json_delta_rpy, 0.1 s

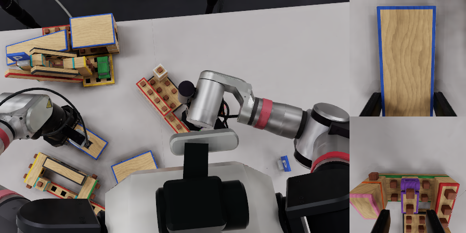R 257 -69 93, 0 0 -100, -58 82 0, 43. L 256 317 21, -16 -21 -96, -79 62 0, 63. Camera 82 21 1224, 15 -2 -99, -10 -100 0

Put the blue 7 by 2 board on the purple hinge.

{"right": {"position": {"x": 0.3, "y": -15.0, "z": 12.6}, "grip": 0.50}, "left": {"position": {"x": -0.6, "y": -4.2, "z": 10.9}, "grip": 0.25}}
